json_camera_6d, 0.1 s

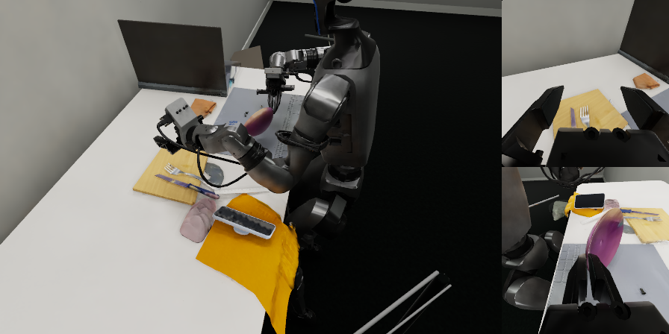R 67 -171 986, -12 94 -33, -98 -6 17, 3. L -204 -92 824, -72 -20 66, 63 -58 51, 82. Camera 670, 0 -72 -69
{"right": {"position": [0.067, -0.171, 0.986], "rotation": [-0.136, -0.343, -0.929, -0.984, -0.063, 0.167], "gripper": 0.003}, "left": {"position": [-0.204, -0.092, 0.824], "rotation": [-0.277, -0.790, -0.547, 0.634, -0.579, 0.514], "gripper": 0.082}}

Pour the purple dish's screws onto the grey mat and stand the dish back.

{"right": {"position": [0.064, -0.173, 0.980], "rotation": [-0.117, -0.361, -0.925, -0.985, -0.075, 0.154], "gripper": 0.000}, "left": {"position": [-0.204, -0.092, 0.824], "rotation": [-0.277, -0.790, -0.547, 0.634, -0.578, 0.513], "gripper": 0.082}}
